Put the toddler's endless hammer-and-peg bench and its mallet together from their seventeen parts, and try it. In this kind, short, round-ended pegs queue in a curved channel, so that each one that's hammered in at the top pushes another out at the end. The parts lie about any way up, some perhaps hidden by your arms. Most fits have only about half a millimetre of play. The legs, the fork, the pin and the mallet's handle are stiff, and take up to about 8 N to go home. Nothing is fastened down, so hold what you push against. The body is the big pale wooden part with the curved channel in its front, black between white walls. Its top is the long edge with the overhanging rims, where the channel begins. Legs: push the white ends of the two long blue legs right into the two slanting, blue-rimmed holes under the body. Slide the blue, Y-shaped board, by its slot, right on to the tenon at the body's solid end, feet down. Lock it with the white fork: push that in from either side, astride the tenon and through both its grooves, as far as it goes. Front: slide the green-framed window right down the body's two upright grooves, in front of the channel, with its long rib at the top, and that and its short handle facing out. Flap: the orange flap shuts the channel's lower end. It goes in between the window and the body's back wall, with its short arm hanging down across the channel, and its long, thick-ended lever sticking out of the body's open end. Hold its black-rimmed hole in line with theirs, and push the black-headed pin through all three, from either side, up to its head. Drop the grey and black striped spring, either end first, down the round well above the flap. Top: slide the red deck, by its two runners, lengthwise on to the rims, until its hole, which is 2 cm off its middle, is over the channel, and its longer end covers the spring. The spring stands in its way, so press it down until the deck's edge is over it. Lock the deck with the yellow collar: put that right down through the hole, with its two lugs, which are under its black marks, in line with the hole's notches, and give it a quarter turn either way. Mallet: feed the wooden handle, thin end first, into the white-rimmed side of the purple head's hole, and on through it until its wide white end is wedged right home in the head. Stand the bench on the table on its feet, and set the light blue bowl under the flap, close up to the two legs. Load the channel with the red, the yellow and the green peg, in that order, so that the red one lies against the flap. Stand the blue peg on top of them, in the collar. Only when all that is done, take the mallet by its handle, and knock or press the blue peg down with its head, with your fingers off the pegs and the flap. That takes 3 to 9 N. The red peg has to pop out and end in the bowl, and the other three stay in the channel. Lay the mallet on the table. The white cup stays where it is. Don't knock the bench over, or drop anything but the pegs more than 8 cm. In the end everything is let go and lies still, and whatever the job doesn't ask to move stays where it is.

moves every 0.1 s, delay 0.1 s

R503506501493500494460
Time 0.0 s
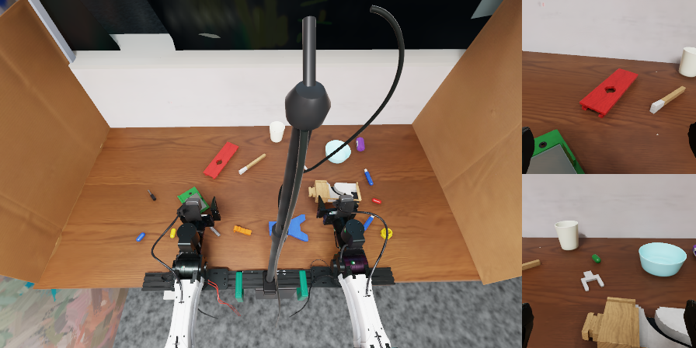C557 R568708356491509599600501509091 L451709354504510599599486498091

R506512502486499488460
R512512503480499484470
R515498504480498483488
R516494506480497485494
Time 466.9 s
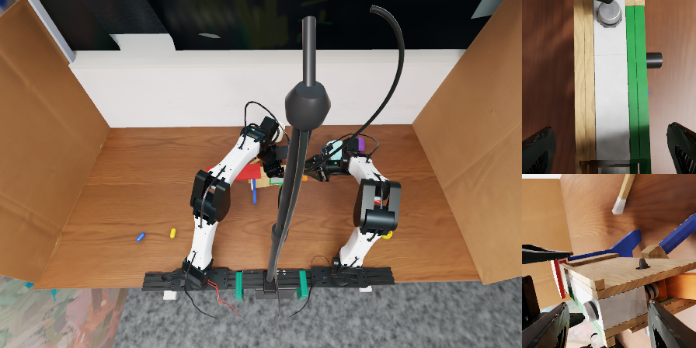C557 R544711387413542525540591488047 L524710384551586504509499400066

hold
L499501500500500500520
L500501500500500500520
L500501500500500500510
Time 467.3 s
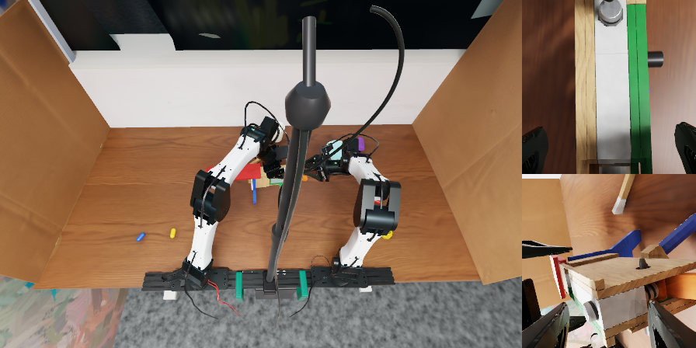C557 R544711387413542525540591488047 L524710384551586504509500400084

hold
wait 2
L499487499499498500500
L499474499498496500500
L495458501495487499500
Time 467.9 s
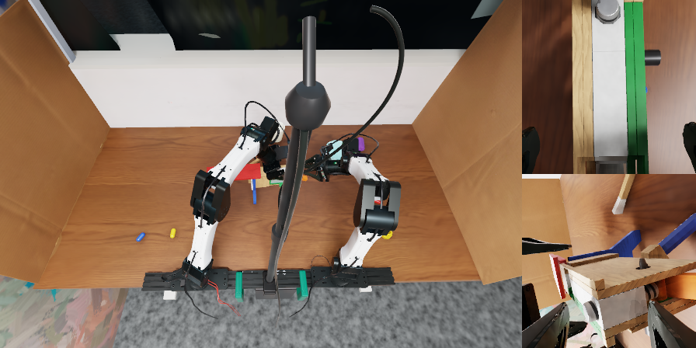C557 R544711387413542525540591488047 L524708383550587502510497401085

L492451504493478498500
L486457503489468497500
L480466502486462497500
L473473499485459497500
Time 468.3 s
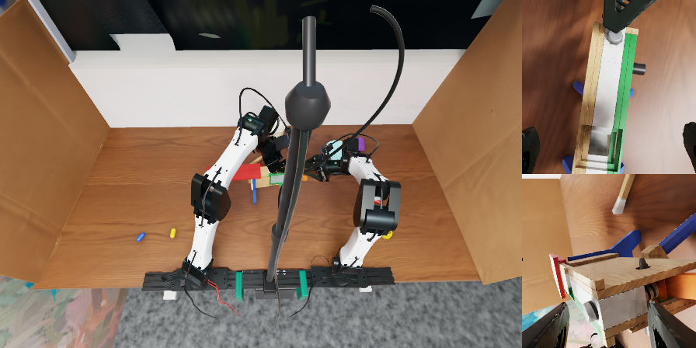C557 R544711387413542525540591488047 L522697383549587505534486407085

L472466497487459496500
L471463492488459495460
L471467490488459495460
L470476489486459495460
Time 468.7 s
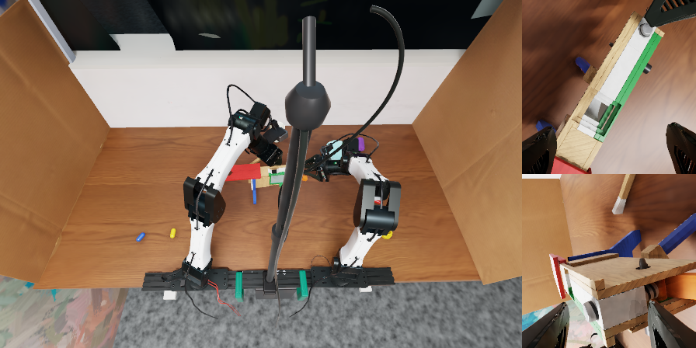C557 R544711387413542525540591488047 L515689382549586513566473430046

L470481490486460495460
L470485492486460495466
L471486493487460495487
L471489494487460494500
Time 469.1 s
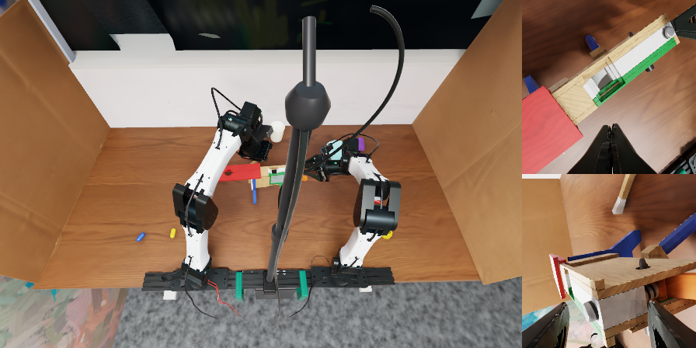C557 R544711387413542525540591488047 L507687380545588517586462466000

L471492495487461494500
L470496497486461495500
L470499498486461495500
L470505498486462496500
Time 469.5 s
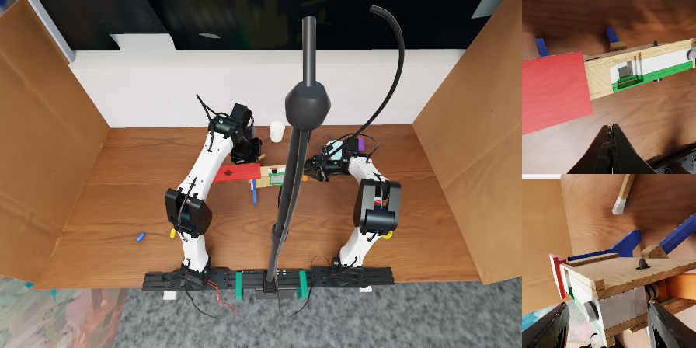C557 R544711387413542525540591488047 L499688380542589519590456507000

L469508499486462496500
L469512500485463497500
L468515501485463497500
L468518501485463498500
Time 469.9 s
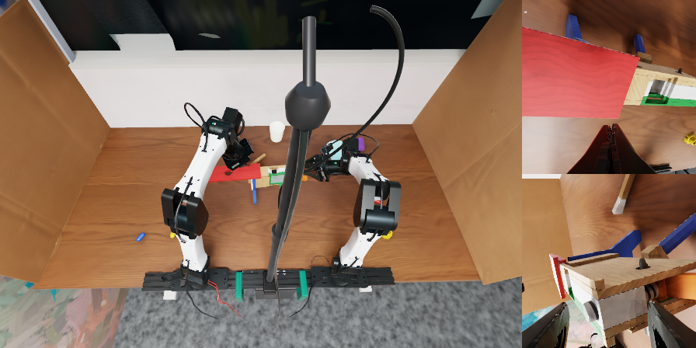C557 R544711387413542525540591488047 L491694381538591517579459546000

L468521500485463498500
L471521499487467499500
L474522498488470500500
L486524497492481500500
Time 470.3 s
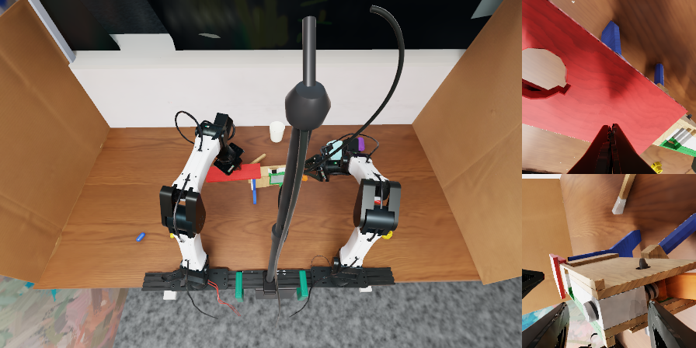C557 R544711387413542525540591488047 L483703381534593513557468576000

L496527497496490501500
L499519496498496501500
L497515494497498502500
L496515494496499503500
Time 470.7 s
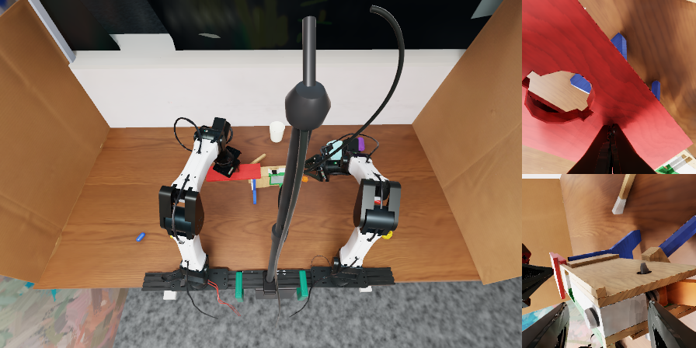C557 R544711387413542525540591488047 L482706382534593516550468580000

L496515494496499503500
L496515494496499503500
L496515494496499503500
L496515494496499503500
L496515494496500503500
L496515494496500503500
L496515494496500503500
L496515494496500503500
L496515494496500503500
L497515494496500503500
R500502499500501501495 L497515494496500503509
R499503499500502500495 L496515494496500503500
R498506495498503501495 L496515494496500503500
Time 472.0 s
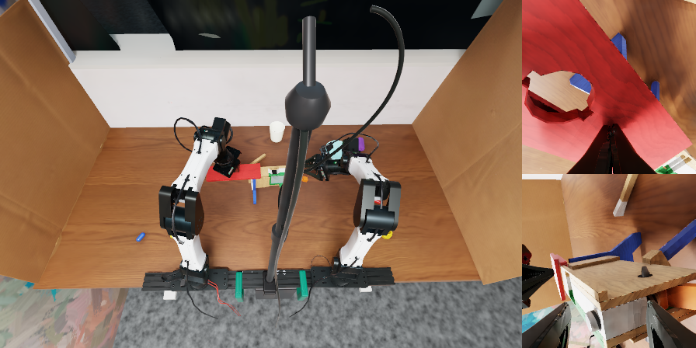C557 R544710388413541527541591491042 L482706382534593516550468580000

R498509491496503501495 L496515494496500503500
R498509488495503501495 L496515494496500503500
R498505488497503500495 L497515494496500503500
R498503489497503500495 L496515494496500503500
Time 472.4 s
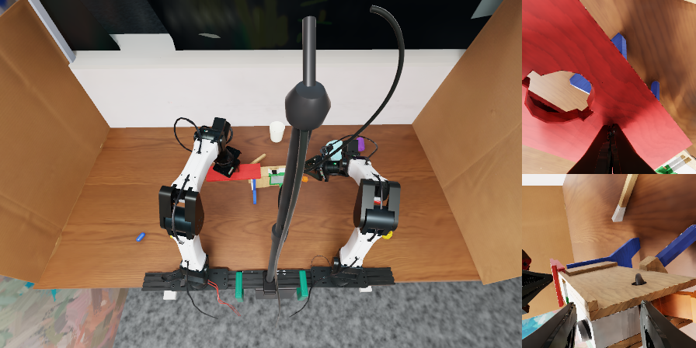C557 R544713388413541529539591489036 L482706382534593516550468580000

R498503490497502499495 L496515494496500503500
R498504490497501499495 L499516493496500503500
R498504491497501499495 L501518493496500503500
R497504491 L504520492495500504500
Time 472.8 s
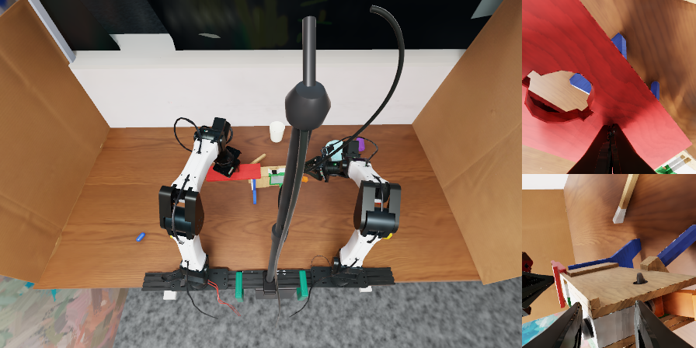C557 R544712388414541530539591487028 L482706383534593517550467580000

R497504492 L507521491494500504500
R497504494 L510523490493500504500
R497503496 L512525489493500504500
R497502497 L514527488492501503500
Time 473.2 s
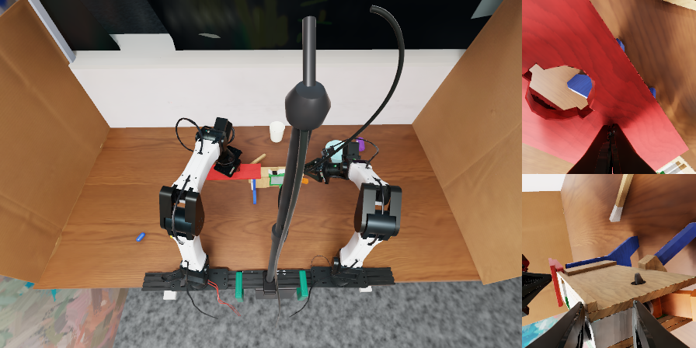C557 R544713386415542531540591486028 L483706383531593519549467581000

R497502498 L516528487491502502500
R498502498 L517529486490502502500
R498502498 L518529486490503501500
R498502498 L518529486490503500500
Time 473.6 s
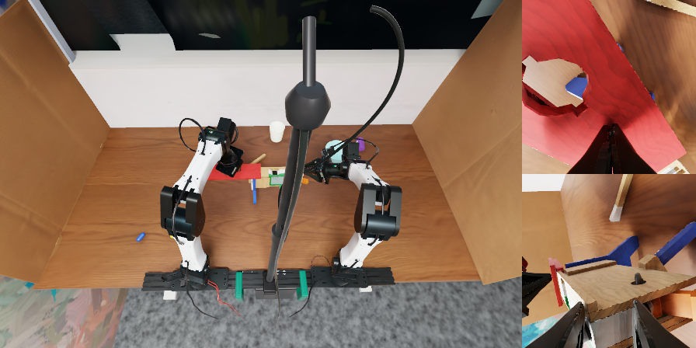C557 R544713386415542531540591486028 L484706384528594521549468581000

R498502498 L516529486489504499500
R498502499 L514529485489504499500
R498502499 L513529485489504499500
R498502499 L513529485489504499500
R498501499 L514529485489504499500
R498501499 L513529485489504499500
R498501499 L513529485489504499500
R498501499 L514529485489504499500
R498501499 L513529485489504499500
R498501499 L513529485489504499500
R498501499 L513529485489504499500
R498501499 L513529485489504499500
R500500500 L500500500500500500500
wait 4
R505497503502501500500 L503494499499500499490
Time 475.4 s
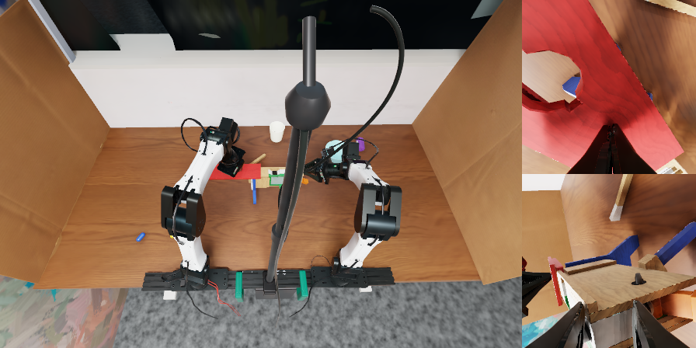C557 R544713386415542530540591486028 L484706384528594521548467581000

R510495504 L505487498498500498500
R510494502501503499519 L495488498494495494540
R512492503500505499519 L485489500491490490540
R510491503501507499510 L475494502488486488540
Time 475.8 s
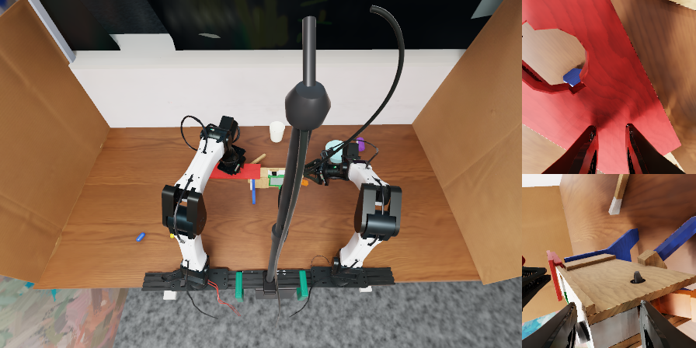C557 R544713384414542528539591484046 L483704383531594516544471585039

R507490500500509499500 L469496504487484488540
R506488499503508499500 L469497503487485488540
R506488499504507498500 L468499501486485489521
R509490504504506498500 L469499502487485489505
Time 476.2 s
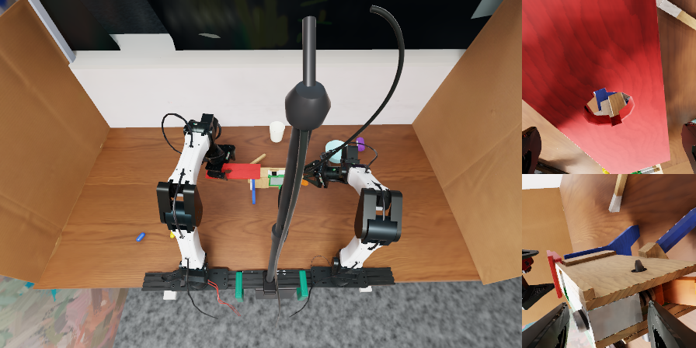C557 R542713381415542531539591483046 L471706383538592506525484595087

R510490506503506499500 L470496503488485489500
R510490508503505499500 L471495504490486490500
R510489507503505499500 L473495504491487491500
R510489508503505499500 L478497503494490493500
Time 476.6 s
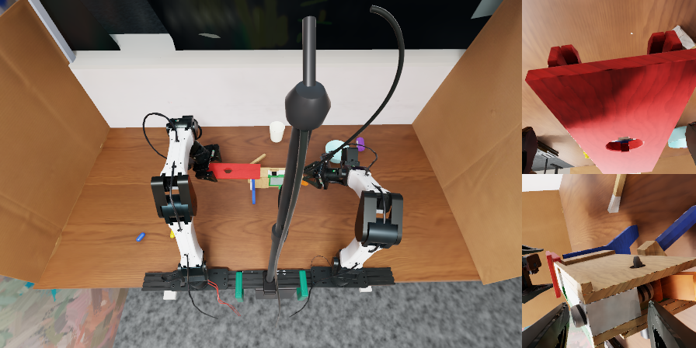C557 R543713381415542531539590482046 L461707383546589499508497600088

R510489508503505499500 L483499503496492495500
R509490507503504499500 L491498502498495497500
R508493506502503499500 L496496501500497498500
R506496505 L498494501
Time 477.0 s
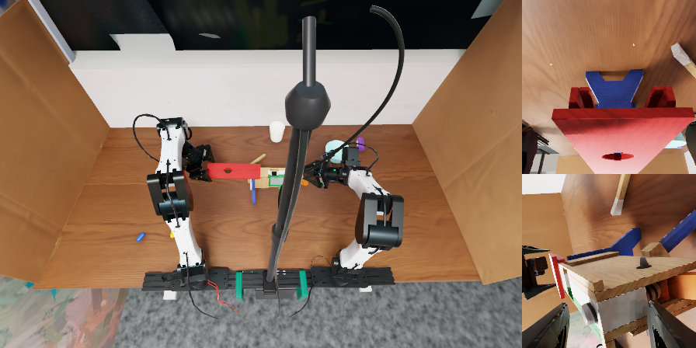C557 R543711381416542533539591483046 L457708383549587498502501600088

R505496505 L498494500
R504496504 L498494500
R502496503 L498494500
R501496503 L498494500
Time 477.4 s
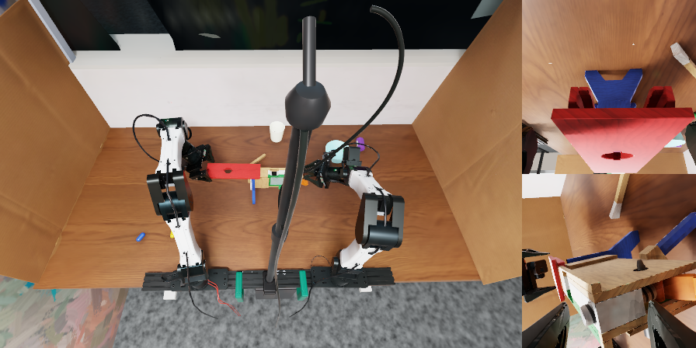C557 R544712382416543534539590482046 L456708384550587498502501600088

R501496503 L499495500
R501496502 L500496500
R500498501 L500497500
L500497500
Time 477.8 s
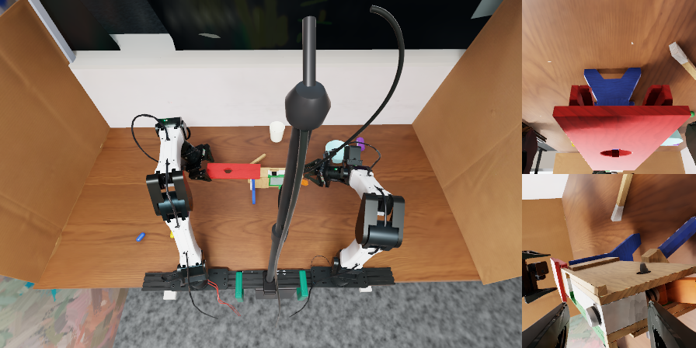C557 R544711383417543535539590483046 L456707384550586499501501600088

L500497500
L500497500
L500498499
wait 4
R498500499 L503503501500501501500
R497500497500501500500 L506508502
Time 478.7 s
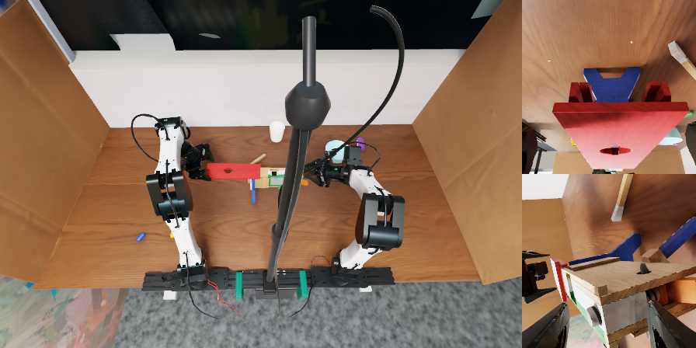C557 R544711383417542535539591483046 L456707384550586499501500600088

R495500496500502500500 L507512502500502501500
R495504493498503501500 L508515501
R495511490494503501500 L507514498499503501500
R493515489492503501500 L506510498
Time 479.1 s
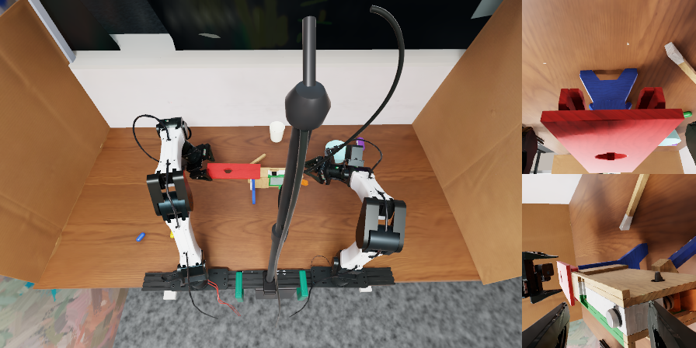C557 R545707384418540540539591488046 L457709385550587500501499600088

R493514490493502501500 L504507498
R495513491493501501500 L504507498
R496513492493501501500 L504507498
R496513493494500501500 L504507498
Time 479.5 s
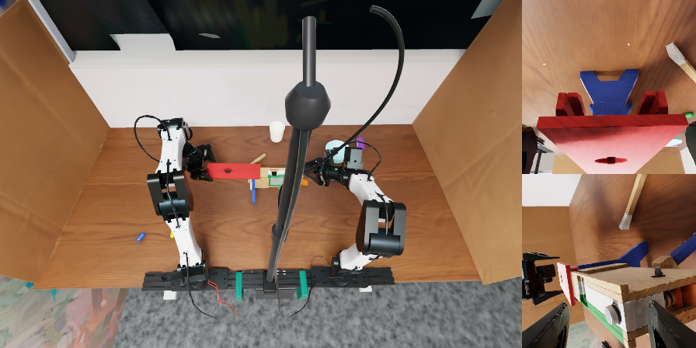C557 R544707383418540541538591487046 L457709385550587500502499600088

R496513493494500501500 L502505498
R496513493494500500500 L500503499
R497511494495500500500 L499503499499500501474
R498507496497500500500 L500502499499500501474
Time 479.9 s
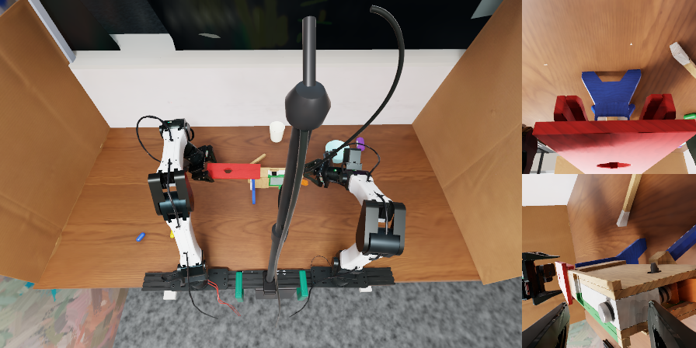C557 R543709382418541540538591484046 L458710384550587499503500600075

R499505497 L500502500500500501487
R500503499 L500501500500500500495
L500501500499500500495
L500501500499500500495
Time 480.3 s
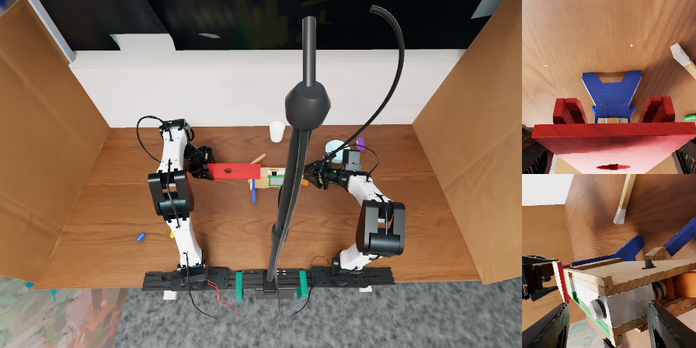C557 R543710381418542539538591483046 L458710384550587499503500600066

L500501500500500500505
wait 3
L500500499500500501500
L501498497500499502500
L502497496499498503500
L502496496499498503500
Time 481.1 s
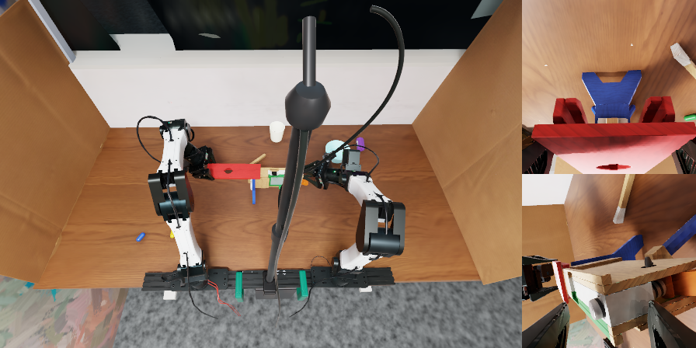C557 R543710381418542539538591483046 L458710384549587499502500600066

L508497497500498503500
L513497497
L520497497
L527497498
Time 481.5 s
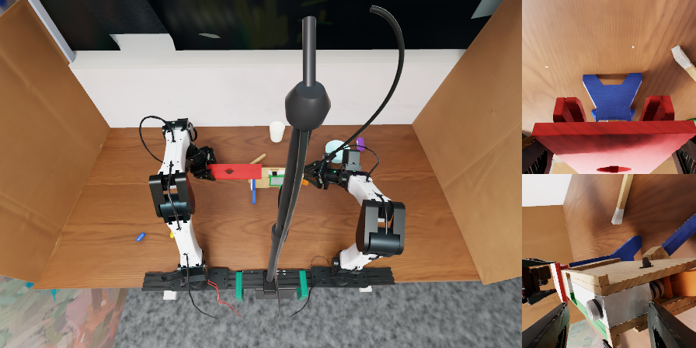C557 R543711381418542539539591482046 L459710383544590500500500600067

L534497499
R498499499 L540497499499500494500
R496498498 L544497499498500492500
R494498498 L547496499498501489500
